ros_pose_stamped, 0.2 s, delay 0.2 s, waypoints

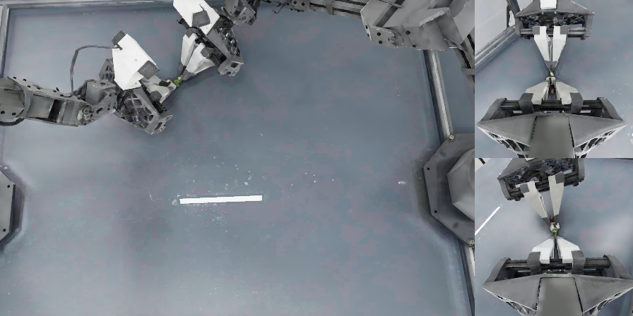R 253 61 16, -47 63 -61, 84 52 -11, 3. L 216 105 22, 46 -56 -69, -78 -63 -1, 12. Camera -147 -23 798, 28 -1 -96, -4 -100 0
right_pose: {position: {x: 0.2531, y: 0.0613, z: 0.0163}, orientation: {x: -0.457, y: -0.773, z: -0.169, w: 0.406}}
right_gripper: {position: 0.0028}
left_pose: {position: {x: 0.2162, y: 0.1053, z: 0.0224}, orientation: {x: 0.828, y: -0.399, z: 0.358, w: 0.166}}
left_gripper: {position: 0.0119}

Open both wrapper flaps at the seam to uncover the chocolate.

right_pose: {position: {x: 0.2554, y: 0.0610, z: 0.0152}, orientation: {x: -0.458, y: -0.772, z: -0.173, w: 0.406}}
right_gripper: {position: 0.0000}
left_pose: {position: {x: 0.2176, y: 0.1027, z: 0.0326}, orientation: {x: 0.824, y: -0.402, z: 0.359, w: 0.174}}
left_gripper: {position: 0.0181}
